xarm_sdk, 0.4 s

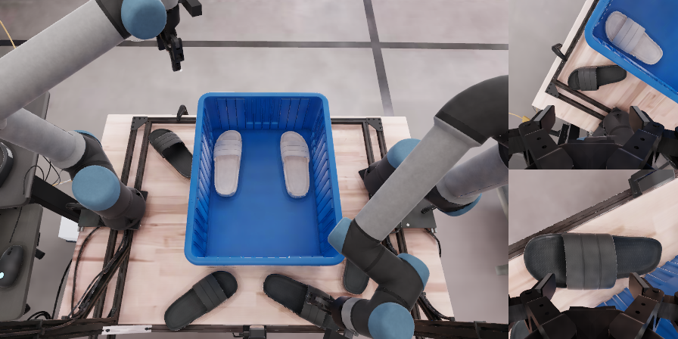R -378 -142 110, 15 25 -96, 49 82 29, 85. L 275 210 423, -11 14 -98, -90 -43 4, 85. Camera -362 52 1049, 41 -5 -91, -11 -99 0
right.set_servo_cartesian([-377.9, -141.8, 109.8, 162.9, -0.3, 149.0])
right.set_gripper_position(849)
left.set_servo_cartesian([275.3, 210.3, 423.1, 177.8, 9.8, -64.8])
left.set_gripper_position(848)

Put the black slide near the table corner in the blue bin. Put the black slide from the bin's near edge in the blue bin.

right.set_servo_cartesian([-377.8, -142.4, 109.6, 163.0, -0.1, 149.0])
right.set_gripper_position(850)
left.set_servo_cartesian([265.1, 193.3, 418.5, 177.2, 9.7, -67.5])
left.set_gripper_position(850)
